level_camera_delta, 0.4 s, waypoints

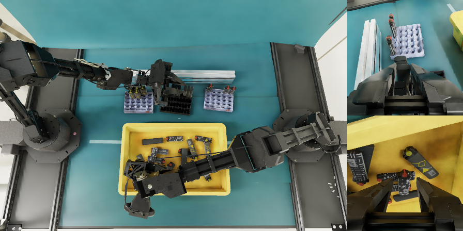R -74 764 44, -1 95 30, -97 -8 22, 33. L 44 709 318, 93 36 -5, -11 17 -98, 20. Camera 806, 1 96 29, 100 -1 0

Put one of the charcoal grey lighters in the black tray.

R499515499500502499499 L500500496497500501485
